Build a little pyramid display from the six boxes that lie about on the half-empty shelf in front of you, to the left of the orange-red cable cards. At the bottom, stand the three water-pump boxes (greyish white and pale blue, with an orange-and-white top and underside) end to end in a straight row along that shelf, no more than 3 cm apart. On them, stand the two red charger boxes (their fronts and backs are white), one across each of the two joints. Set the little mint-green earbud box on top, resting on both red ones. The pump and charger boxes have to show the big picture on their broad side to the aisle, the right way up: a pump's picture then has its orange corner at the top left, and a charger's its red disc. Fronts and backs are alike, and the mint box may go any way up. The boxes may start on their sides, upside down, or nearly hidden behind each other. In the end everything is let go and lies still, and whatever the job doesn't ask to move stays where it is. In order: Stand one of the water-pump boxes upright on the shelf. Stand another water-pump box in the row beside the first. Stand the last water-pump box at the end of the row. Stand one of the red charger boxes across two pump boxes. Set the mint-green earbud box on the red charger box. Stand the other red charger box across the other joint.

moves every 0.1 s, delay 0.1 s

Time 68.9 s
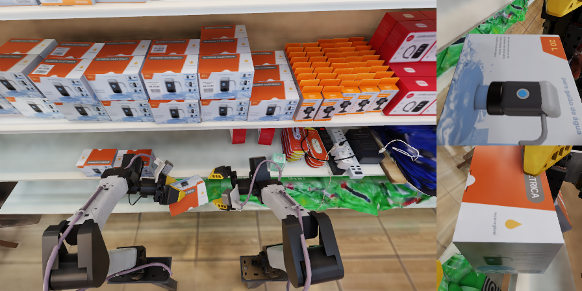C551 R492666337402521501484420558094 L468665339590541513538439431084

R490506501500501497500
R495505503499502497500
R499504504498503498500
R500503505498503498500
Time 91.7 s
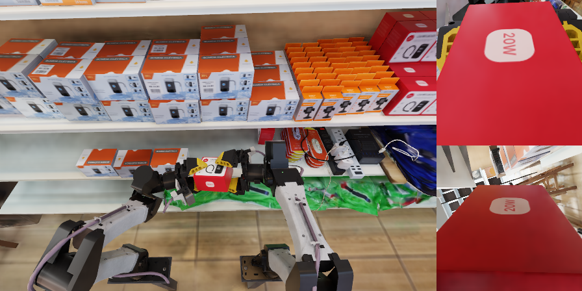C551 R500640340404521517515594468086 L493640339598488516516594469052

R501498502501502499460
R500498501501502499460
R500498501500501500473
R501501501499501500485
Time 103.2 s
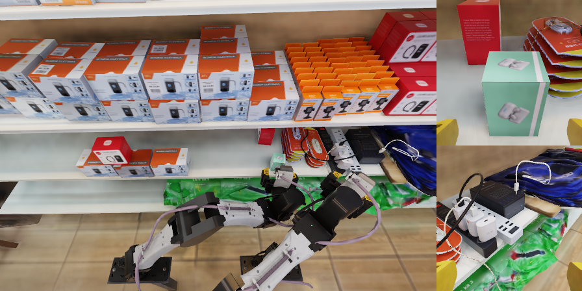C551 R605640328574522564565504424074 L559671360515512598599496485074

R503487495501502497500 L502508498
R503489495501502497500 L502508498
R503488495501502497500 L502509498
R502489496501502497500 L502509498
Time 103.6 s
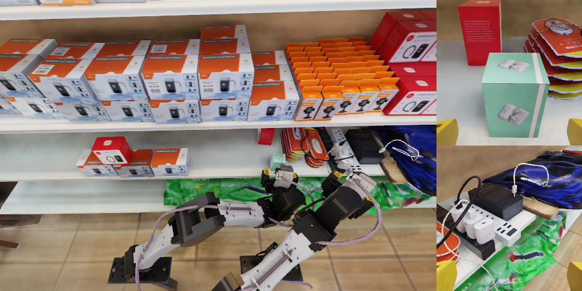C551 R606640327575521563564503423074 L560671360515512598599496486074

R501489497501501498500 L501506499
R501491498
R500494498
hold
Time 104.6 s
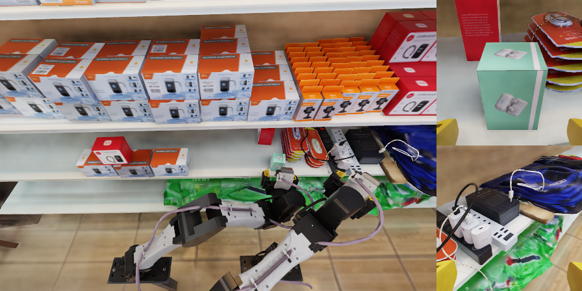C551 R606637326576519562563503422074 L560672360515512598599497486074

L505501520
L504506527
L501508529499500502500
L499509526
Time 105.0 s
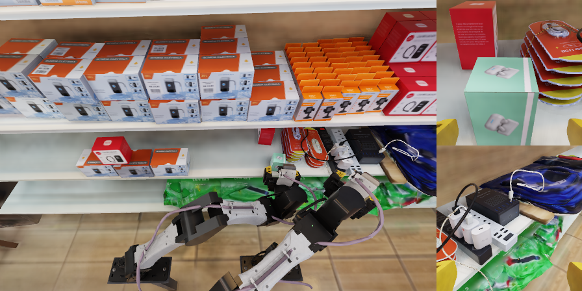C551 R606637326576519562563503422074 L562671365514510599599496487074

L500507515
L502506508499502502500
L502506505499502502500
L501507505499502502500
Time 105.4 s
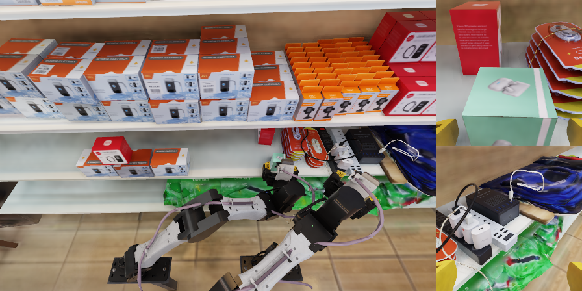C551 R606637326576519562563503422074 L562671368512510599599496488074

L501507504499502502500
L501506504
L500506504
L499504504
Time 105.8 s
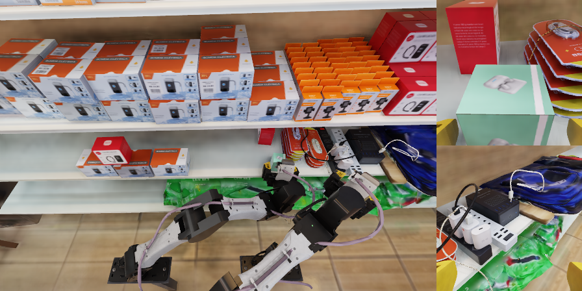C551 R606637326576519562563503422074 L562672368514511599599497487074

L499503503
L499502501
L500502500499500500460
L500502500499500500460
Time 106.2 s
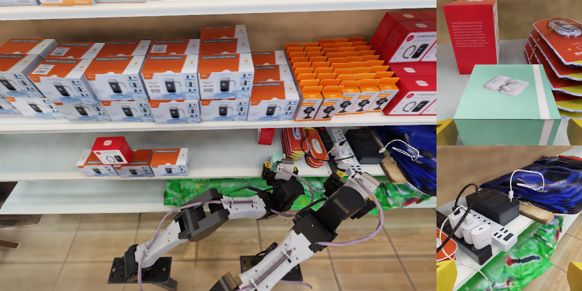C551 R606637326576519562563503422074 L562673369514511598599497486063

L500501499500500500473
L499501499500500500483
L499501499500500500483
L499501499500500500484
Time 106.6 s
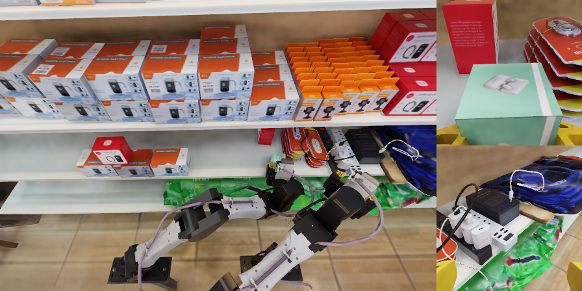C551 R606637326576519562563503422074 L562673369514511598599498486043

L497482499500500497490
L495463499501500495490
R499506506 L480463497499499496490
R497513512500499501500 L465463496498498498490
R486520529501494501500 L443457495498496496490
R476532543500489502500 L430452495498495494490
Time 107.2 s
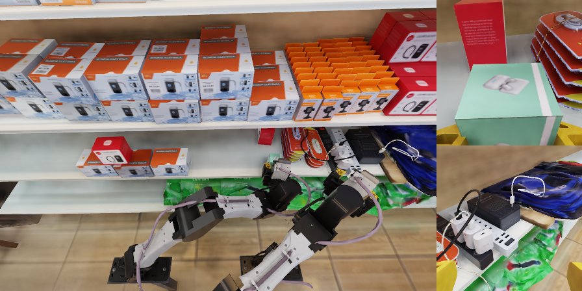C551 R605635328575515564564502424074 L556671368514516598599502486043

R466543555500485503500 L422450494498495494490
R461547558499485503500 L421451492498496493490
R454548558498484503500 L421456491498496494490
R451548556498485503500 L421462490498497495490
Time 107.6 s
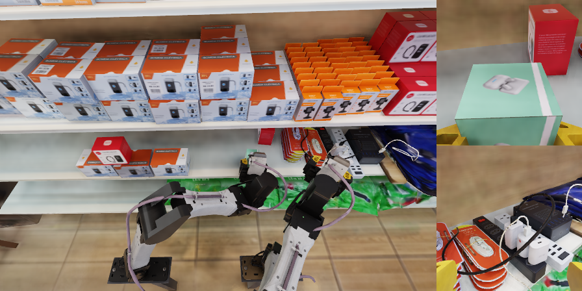C551 R593640348560508579580503439074 L531661367508520598600502491043

R448547553497485502500 L421466489499497495490
R445547550497484502500 L422469488499498495490
R442539551499483501500 L423471487499498496490
R440531554501482500500 L424474486499498496490
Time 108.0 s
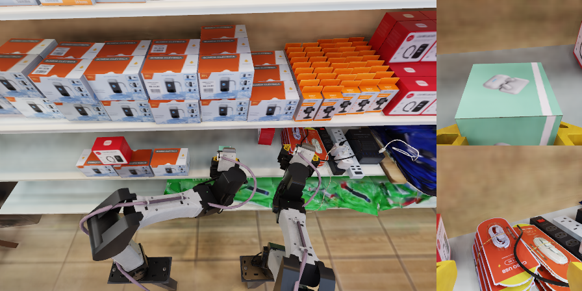C551 R575648370542504591591503458074 L504654365504524597600501495043

R442534551500482499500 L424477485500499497490
R445534550501482498500 L425481484500499497490
R460535545501483497500 L427485482
R472539540500484497500 L429489481501500499490
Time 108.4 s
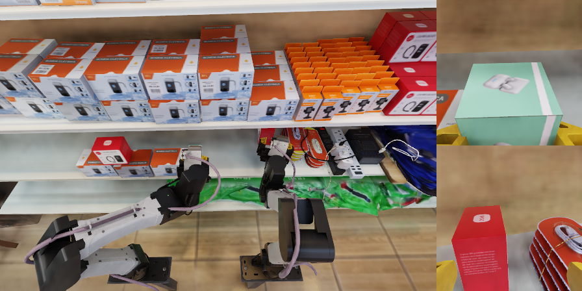C551 R558657388524499597597504476074 L477647361500526597600498500042

R485536525498488497500 L432493479501500500490
R493532512497492498500 L434497478
R496520503498495498500 L437500476501501501490
R497512501498497499500 L441501474501502501490
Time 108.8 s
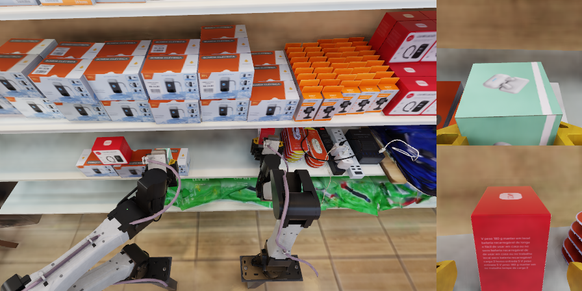C551 R554666396514499599599502486074 L450646355493526596600497508042

R496508500498497499500 L445503470502500501490
R497507500 L447504468503499502490
R497507500 L457503470503497502490
R497507499 L467505474502497503490
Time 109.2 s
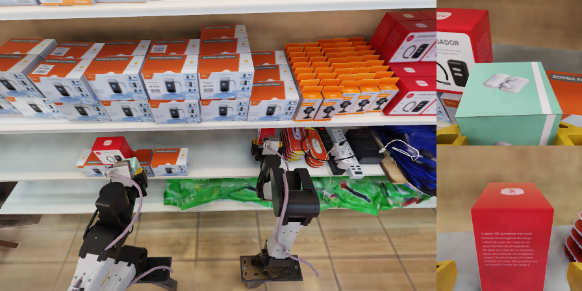C551 R554667397513499599599502487074 L424646345480524595598496521042

R498507499 L481500482502499502490
R499505499 L486496488502498502490
R499504499 L497496495
R500503499 L502495497502502502490
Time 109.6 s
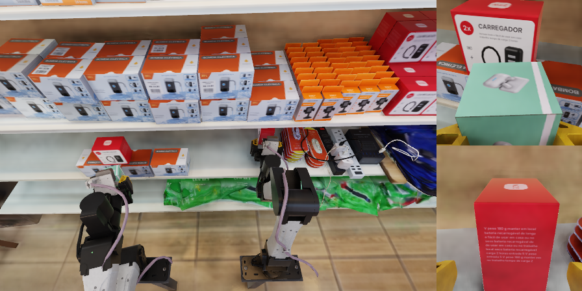C551 R553668397511500599599501489074 L414647339472525593595497530042

R500502499 L504494498502503502490
R500502499 L503494497502502501490
R500502499 L503493497503502501490
R500502499 L502493498503501502490
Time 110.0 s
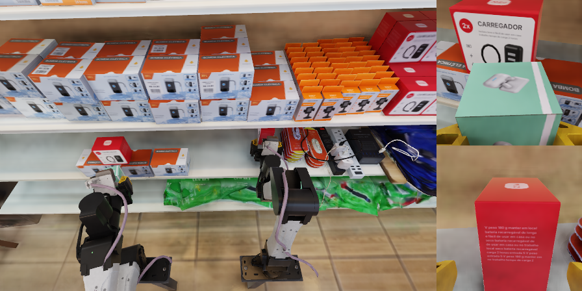C551 R553668397511500599599501489074 L414647339473525593596497528042

R500502499 L502493498503501502490
R500502499 L501495499
R500502499 L500496499
R500501499 L501497500
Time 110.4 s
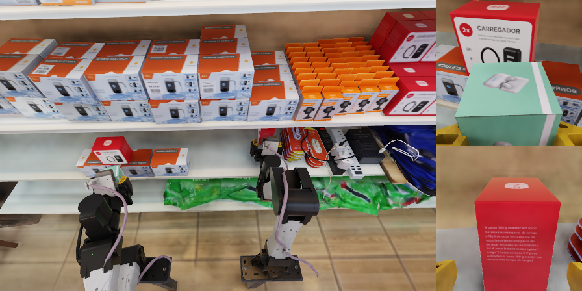C551 R553668397511500599599501489074 L414646339474524594596498528042

L500497500
R500502499 L500498500
L500498500
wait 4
R501499505
R502497510500499501500
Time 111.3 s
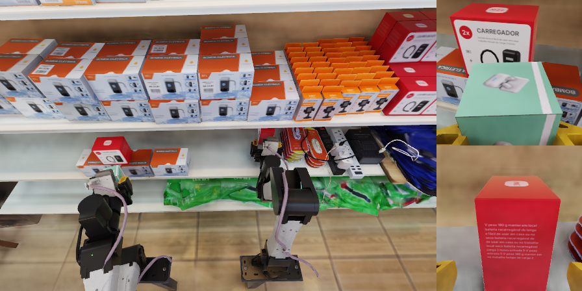C551 R553669397511501599599501489074 L415646339474523594596498527042

R504496514
R505490518
R503488515
R501489511
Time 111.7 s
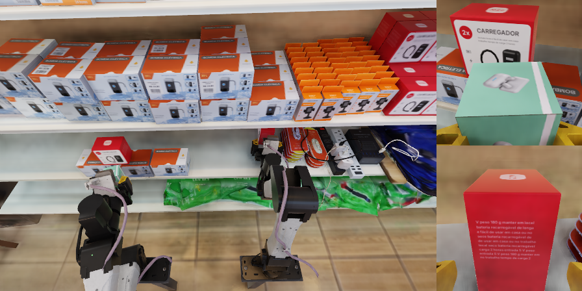C551 R554670399511503599599501489074 L415646339474523594596498527042

R500491507
R501492507
R501492507
R501492507
R500493505
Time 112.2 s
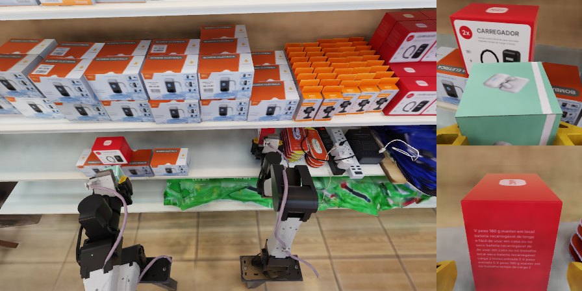C551 R555669401511502599599501489074 L415646339474523594596498527042

R500496503
R500498501
hold
hold
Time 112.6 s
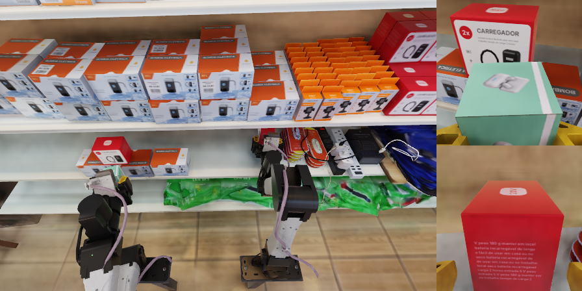C551 R555668401510501599599501490074 L415646339474523594596498527042

hold
R501499506
R501499511
R502500519
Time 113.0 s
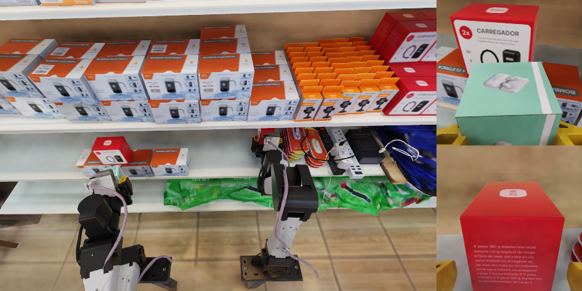C551 R555668402510501599599502490074 L415646339474523594596498527042

R502501524
R502501521
R502500516
R501501508
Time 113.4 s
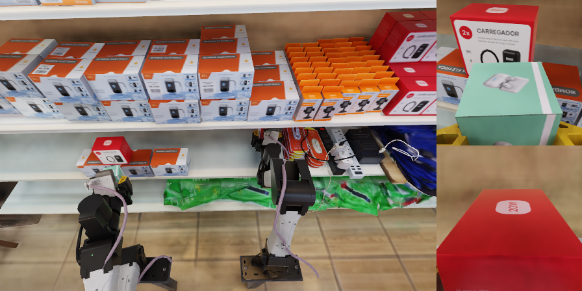C551 R556668410510501599599502490074 L415646339474523594596498527042

R501502503
R500503500
R500502500
R500502500
R500502500
R500502500499500500464
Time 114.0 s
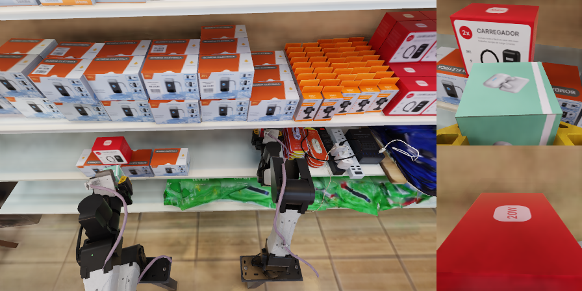C551 R556667411510500599599502490074 L415646339474523594596498527042

R500502500499500500464
R500501500500500500483
R500501500500501500486
R500501500500500500486
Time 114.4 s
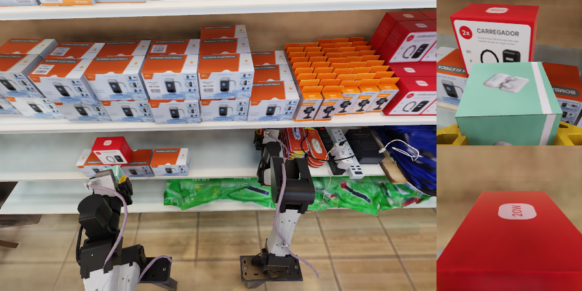C551 R556668411510501599599502490052 L415646339474523594596498527042

R500501500500501500486
R498479500504500500490
R496457499508499500490
R483460494507493501490
R470463487507489502490
R450463484509481504490
R429467481509474505490
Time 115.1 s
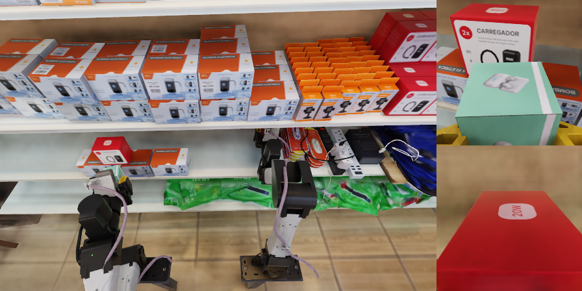C551 R553662411506499600600503494052 L415646339474523594596498527042

R416468478509470505490
R414465475510468505490
R415461477512469505490
R417461481513469506490
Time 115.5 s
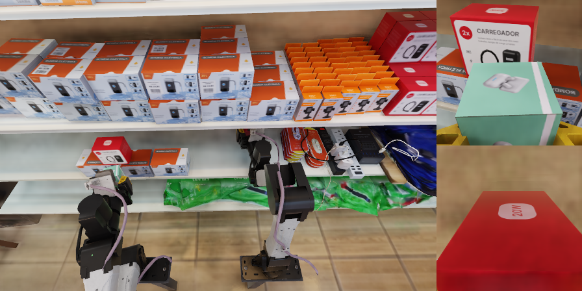C551 R526655407475491596596508526052 L415646339474523594596498527042

R417461479512469506490
R418461477512469506490
R418466473510469505490
R419469472510468505490
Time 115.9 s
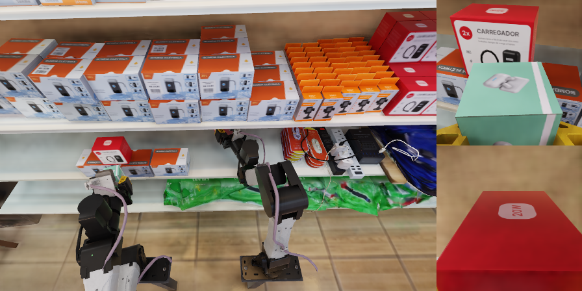C551 R504647403451480585585509552052 L415646339474523594596498527042

R420470469510468504490
R421471467510468504490
R422475464509467503490
R423478462509467502490
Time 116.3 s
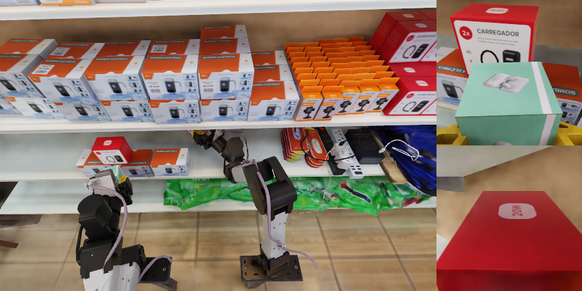C551 R478640396428471563564507577052 L415646339474523594596498527042

R426485459508468499490
R428489456508468497490
R433493455507469493490
R437497456507471489490
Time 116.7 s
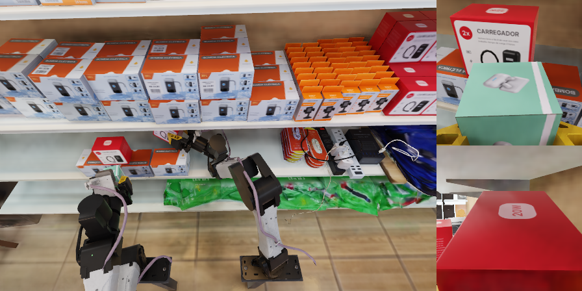C551 R451638385409471530531501595052 L415646339474523594596498527042

R450489457509475486490
R461477457512478486490
R474474463512483488490
R483467467513487492490
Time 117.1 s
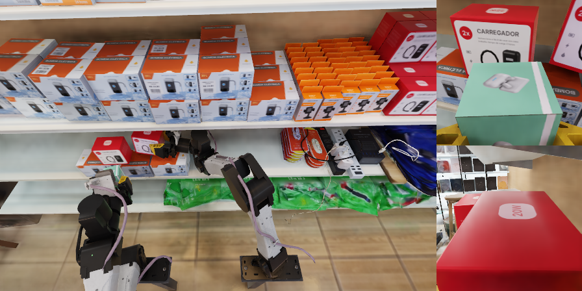C551 R437644377401490510510505599052 L415646339474523594596498527042

R489476475510490495490
R491490481506493496490
R494491485505495499490
R495487487505496501490
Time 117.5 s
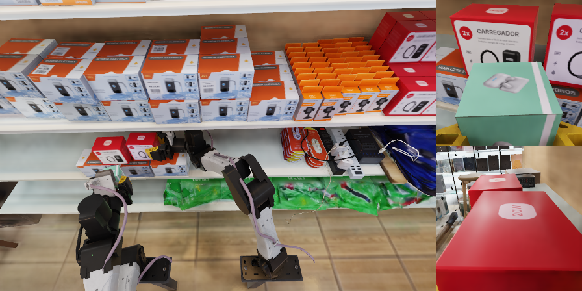C551 R434646374400501503503505600052 L415646339474523594596498527042

R495486487505497501490
R495486487504497501490
R496486487504497501490
R496486487504497502490
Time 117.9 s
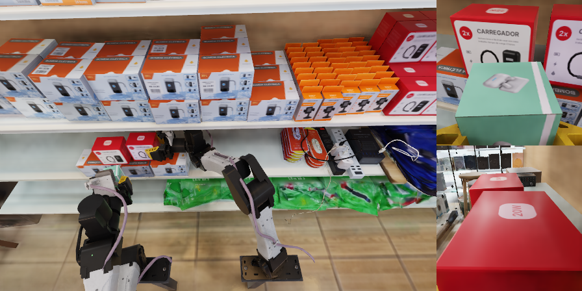C551 R434646374400501502502504600052 L415646339474523594596498527043

R496486488504497502490
R498487490503498502490
R502487496503499502490
R504489500503500502490
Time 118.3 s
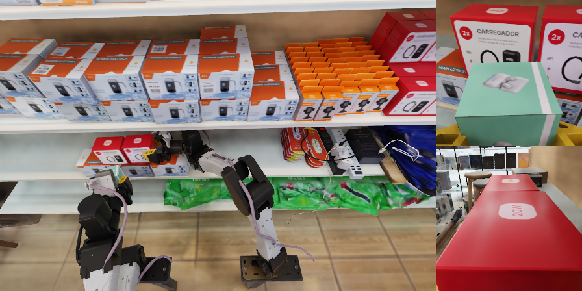C551 R432645370400501499499503600052 L415646339474523594596498527043

R503494501
R502498503
R502500503
R502500503
